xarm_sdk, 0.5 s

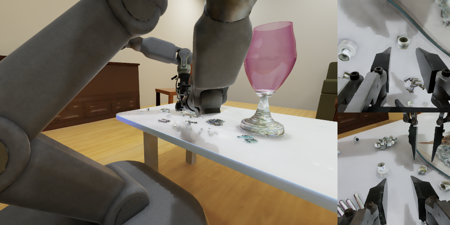R 267 42 58, 47 81 -34, 87 -50 0, 30. L 353 91 37, -27 -23 -93, 64 -77 0, 30. Camera -287 -452 217, 68 70 -23, 72 -70 0
right.set_servo_cartesian([266.8, 42.1, 57.6, 179.5, -70.0, 60.4])
right.set_gripper_position(292)
left.set_servo_cartesian([353.5, 90.6, 36.7, -179.9, 20.8, 40.0])
left.set_gripper_position(285)

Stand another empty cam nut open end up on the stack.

right.set_servo_cartesian([266.8, 42.1, 57.6, 179.7, -69.9, 60.2])
right.set_gripper_position(277)
left.set_servo_cartesian([351.2, 89.3, 21.1, -180.1, 20.9, 39.1])
left.set_gripper_position(284)
